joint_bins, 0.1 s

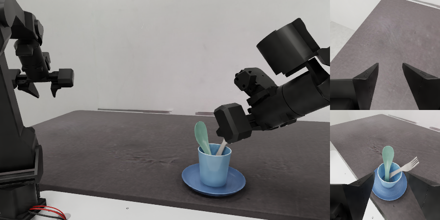R joints 71 38 28 -27 22 14, 140 -95 149, 59 59 -55, 71 -70 2, 59. L joints 30 70 59 -39 3 4, 294 466 183, 59 27 -76, 43 -90 0, 44. Camera -333 -52 289, 96 20 -21, 20 -98 0

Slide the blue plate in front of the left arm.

113 132 125 126 112 112 178 128 128 128 128 128 128 131
